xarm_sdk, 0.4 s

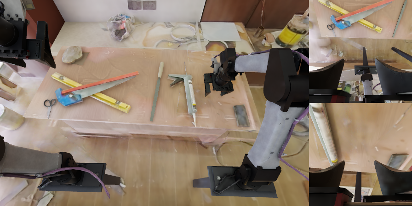R 412 -299 99, 25 4 -97, 7 -100 -2, 84. L 278 359 452, 45 1 -89, -1 -100 -2, 87. Camera -29 2 759, 49 2 -87, 2 -100 -1
right.set_servo_cartesian([411.6, -299.4, 99.0, -178.6, -14.8, 3.6])
right.set_gripper_position(817)
left.set_servo_cartesian([277.7, 359.0, 452.1, -178.8, -27.0, -1.2])
left.set_gripper_position(850)

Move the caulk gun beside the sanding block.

right.set_servo_cartesian([490.7, -199.0, 99.6, -179.9, -14.2, 2.4])
right.set_gripper_position(826)
left.set_servo_cartesian([277.8, 359.0, 452.2, -178.8, -27.1, -1.2])
